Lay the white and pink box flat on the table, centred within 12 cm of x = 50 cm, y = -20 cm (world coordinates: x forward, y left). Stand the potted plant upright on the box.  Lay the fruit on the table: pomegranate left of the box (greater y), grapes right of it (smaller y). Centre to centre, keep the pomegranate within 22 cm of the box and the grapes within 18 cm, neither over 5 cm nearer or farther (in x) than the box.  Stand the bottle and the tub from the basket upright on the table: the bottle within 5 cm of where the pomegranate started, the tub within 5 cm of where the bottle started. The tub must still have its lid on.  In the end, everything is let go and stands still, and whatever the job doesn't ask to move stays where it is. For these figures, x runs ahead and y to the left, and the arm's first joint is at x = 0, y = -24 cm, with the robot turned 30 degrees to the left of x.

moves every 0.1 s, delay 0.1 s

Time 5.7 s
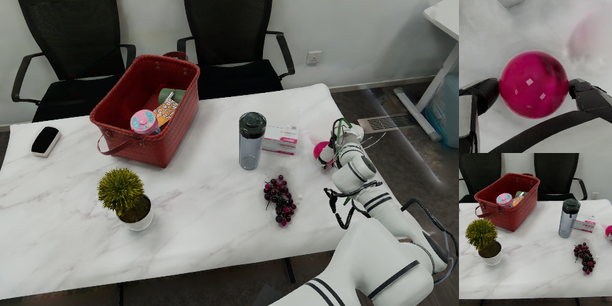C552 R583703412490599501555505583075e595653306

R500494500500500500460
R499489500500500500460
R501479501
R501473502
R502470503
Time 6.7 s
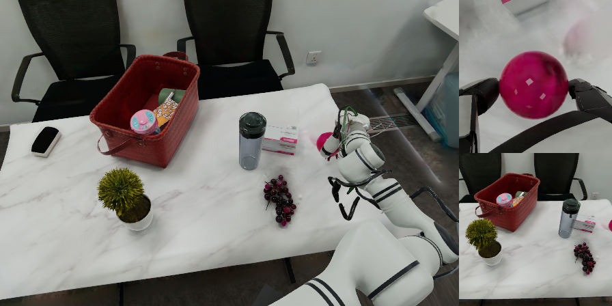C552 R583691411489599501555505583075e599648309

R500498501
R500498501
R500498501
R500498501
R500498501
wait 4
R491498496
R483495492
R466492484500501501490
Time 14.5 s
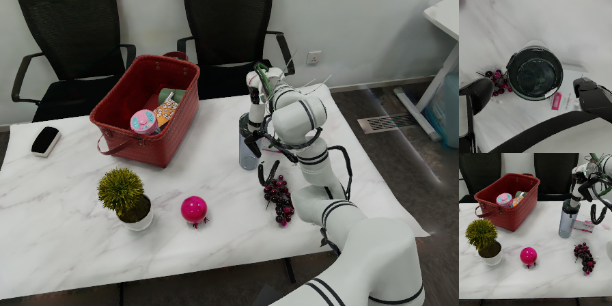C552 R520654408502600500508500600088e553648337

R499529498
R500524498
R500518498
R499512499
R499511499
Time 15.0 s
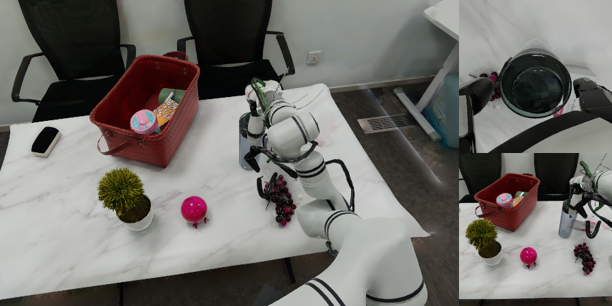C552 R520664408503600500508500600088e555653332

R499507499
R499503499
hold
hold
R499501499500500500460
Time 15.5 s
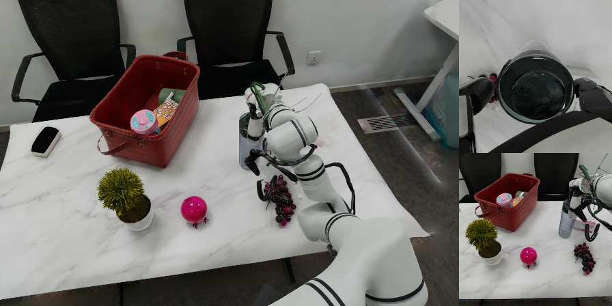C552 R520666408504600500508500600088e556655330

R499501499500500500460
R499500499500500501460
R499500499500500501460
R499495499500500500460
R499490500500500500460
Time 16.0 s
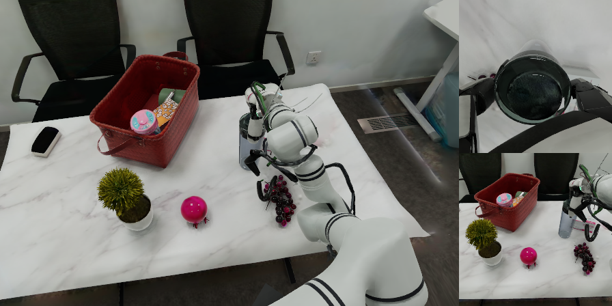C552 R520666408503600500508500600078e555654331

R499481501
R499474501
R500471501
R500471502
R500481502
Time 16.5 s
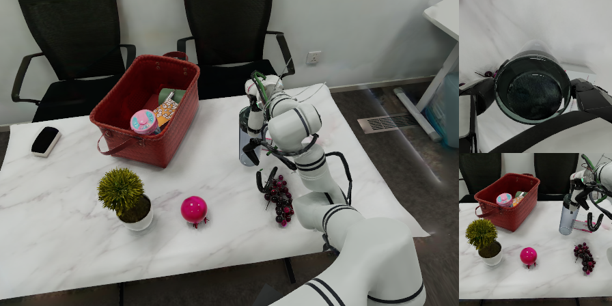C552 R520658407503600499508501600078e553650335

R500491502
R500498500
hold
hold
R500498501
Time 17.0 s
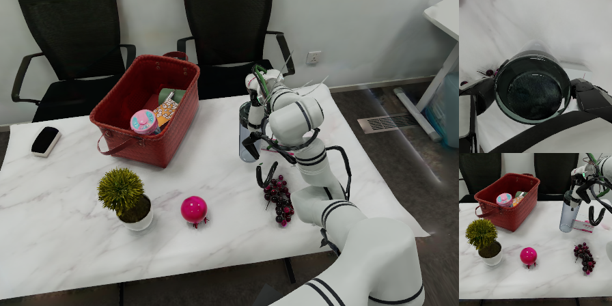C552 R520655408503600499508500600078e552647337

R500498501
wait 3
R508497499
R516495498
R534489497
R546486496
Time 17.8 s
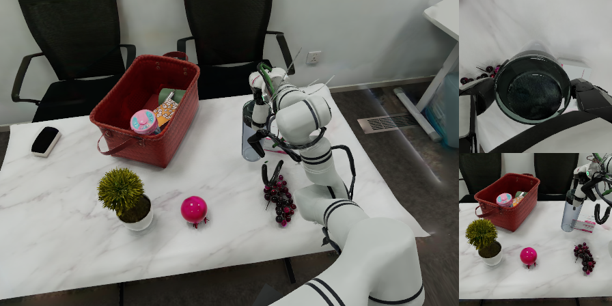C552 R523653407502600500507500600078e555646338

R561482498500503499490
R567481498500504499490
R571484503501505499490
R571487506501505499490
R570503510499505498490e543496485
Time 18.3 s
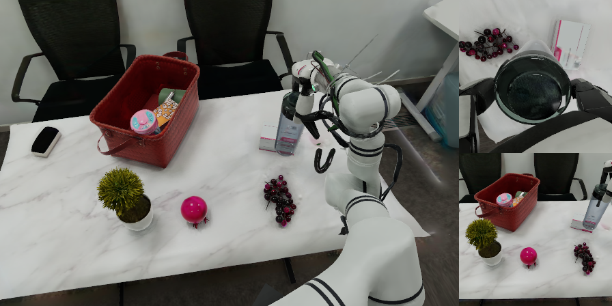C552 R551644407502600500509500600078e571642338

R568515512499504499490e540503480
R564533512499504498490
R555546510498504499490
R528549503496501499490
R512544499497501500490
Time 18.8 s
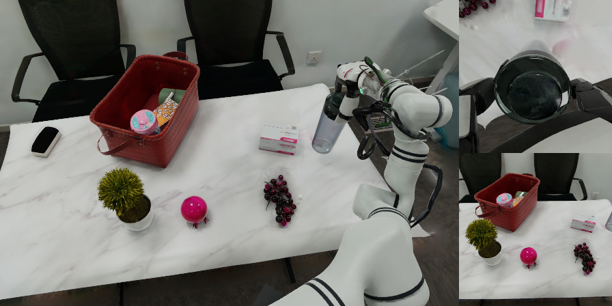C552 R581653413503600502514498599078e584646329

R500530498
R499522498e501510489
R498515499e502506492
R501513499
R500508499
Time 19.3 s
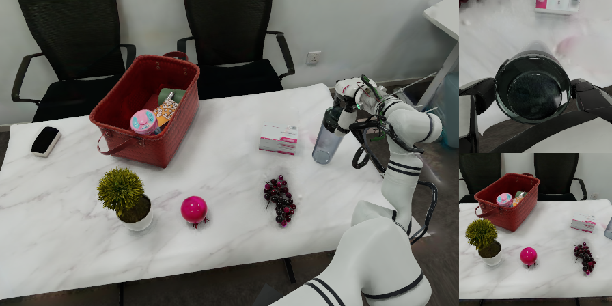C552 R582665413503600500514499599078e583652324

R499505499
hold
hold
hold
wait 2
R500500500499500500518
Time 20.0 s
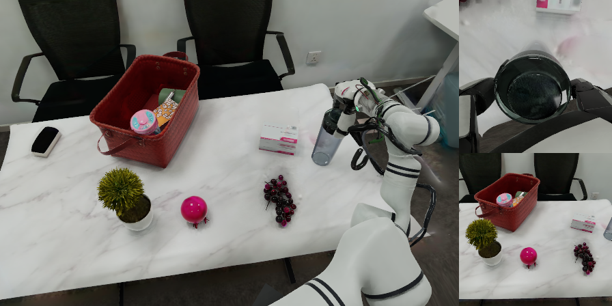C552 R582666412503600500514500599078e583653323

R500500500499500500518
R500500500500500500515
R501500499500500500510
R501500499500500500507
R500500499500499500505
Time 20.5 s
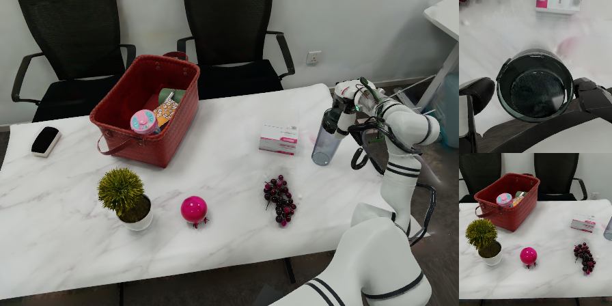C552 R582666413503600500515500599087e583652323

hold
hold
hold
hold
R500494500
R500487500
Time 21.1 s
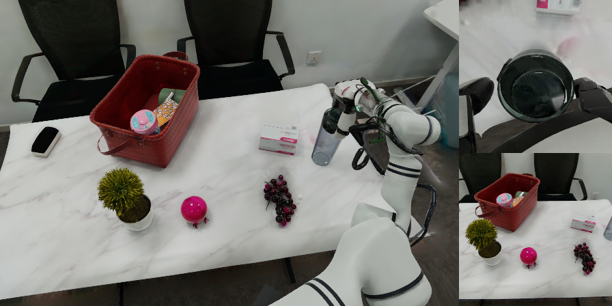C552 R582666412503600500514500599088e583652323

R500478501
R501473501
R488472505502501501500
R475473508503501503500
R457488515503500504500
